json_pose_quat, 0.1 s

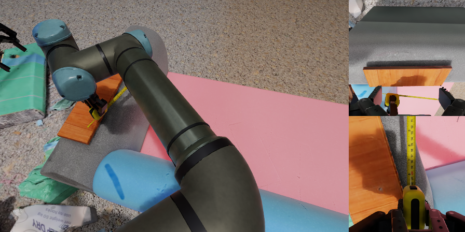R 472 355 421, -7 -2 -100, -31 -95 4, 31. L 542 636 534, -1 -62 -79, 100 0 -1, 87. Camera 196 6 1024, 46 11 -88, 24 -97 0
{"right": {"position": [0.472, 0.355, 0.421], "rotation": [0.018, 0.987, -0.156, -0.032], "gripper": 0.031}, "left": {"position": [0.542, 0.636, 0.534], "rotation": [0.228, 0.668, 0.669, -0.233], "gripper": 0.087}}

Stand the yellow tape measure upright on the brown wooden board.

{"right": {"position": [0.454, 0.422, 0.416], "rotation": [0.006, 0.999, -0.036, -0.024], "gripper": 0.000}}
